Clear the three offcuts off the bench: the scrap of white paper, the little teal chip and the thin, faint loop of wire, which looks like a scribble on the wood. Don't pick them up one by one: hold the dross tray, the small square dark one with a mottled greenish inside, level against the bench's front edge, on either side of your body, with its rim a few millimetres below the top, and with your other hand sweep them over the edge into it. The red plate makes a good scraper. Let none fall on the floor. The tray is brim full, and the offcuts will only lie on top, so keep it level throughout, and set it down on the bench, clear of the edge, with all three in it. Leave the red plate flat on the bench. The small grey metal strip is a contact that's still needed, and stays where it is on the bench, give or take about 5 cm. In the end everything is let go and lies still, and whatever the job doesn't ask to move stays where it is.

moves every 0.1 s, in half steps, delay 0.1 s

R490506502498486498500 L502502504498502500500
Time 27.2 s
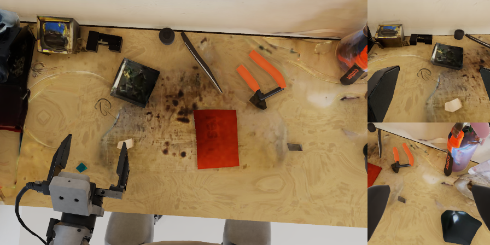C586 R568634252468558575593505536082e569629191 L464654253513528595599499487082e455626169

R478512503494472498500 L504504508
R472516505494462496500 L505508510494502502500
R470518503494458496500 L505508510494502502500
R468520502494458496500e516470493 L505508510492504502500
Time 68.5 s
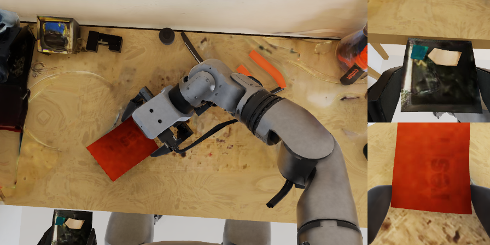C586 R478675255432554451440497580076e539629249 L448679214505560580600496496070e452612163

R518484499501502488490
R508474496500500492490
R504470498502500494490
R506470500502502494490
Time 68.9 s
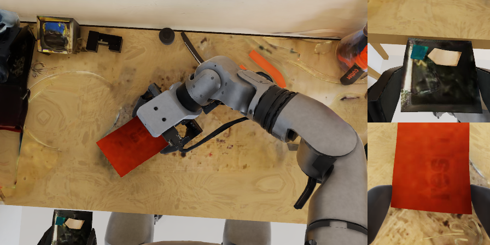C586 R482673256437562453440500580076e544625251 L448679214505560580600496496070e452612163

R510472502504504492490
R512474505504504490490
R514478507507504486490e516484503
R516482509507504484490e514486503
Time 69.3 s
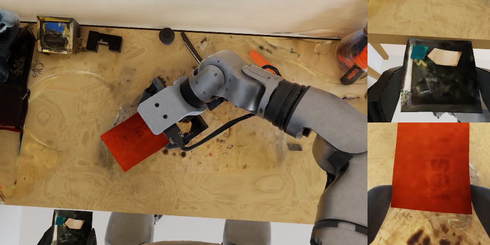C586 R485669259440569458443501582076e548621253 L448679214505560580600496496070e452612163

R519482517511506485490
R521486517511506485490
R519486517511504485490
R519486515511504485490
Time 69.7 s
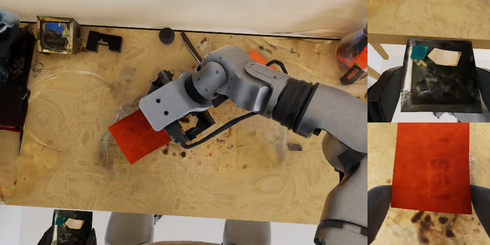C586 R488667262447577465446500584076e550617253 L448679214505560580600496496070e452612163

R523488515511504483490
R525490513509504482490
R523490515509504480490
R525492517509506480490
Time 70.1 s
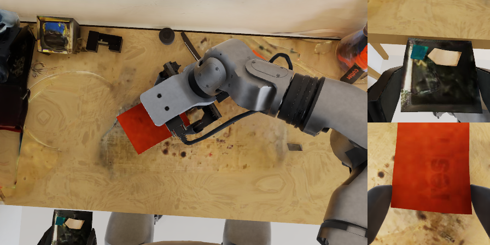C586 R493664266455585473448500586076e550613255 L448679214505560580600496496070e452612163

R525492517511506481490
R527492517511506481490
R525494517509504480490
R525494517509504480490
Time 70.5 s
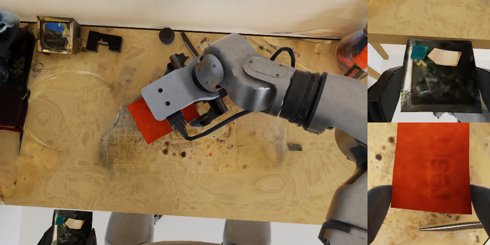C586 R497662270464591480451500587076e550609256 L448679214505560580600496496070e452612163

R525496515509506482490
R523496515509506484490
R521496513507504486490
R517496513507502486490
